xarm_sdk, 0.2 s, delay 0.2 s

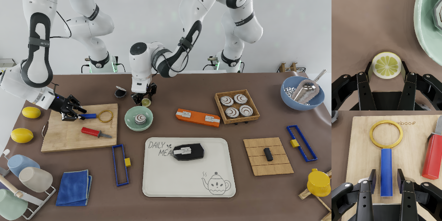R 452 -415 46, -1 65 -76, 100 3 1, 38. L 354 -122 10, 0 1 -100, 58 -82 -1, 57. Camera 1044 -44 891, -58 3 -81, 3 100 1
right.set_servo_cartesian([451.9, -415.5, 45.5, 179.3, -40.9, 92.3])
right.set_gripper_position(368)
left.set_servo_cartesian([354.3, -121.6, 10.3, -179.7, -0.3, 35.1])
left.set_gripper_position(557)

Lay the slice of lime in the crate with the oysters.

right.set_servo_cartesian([450.3, -414.3, 62.9, 179.6, -40.7, 92.4])
right.set_gripper_position(405)
left.set_servo_cartesian([355.3, -119.5, 26.1, -180.1, 0.0, 34.6])
left.set_gripper_position(162)
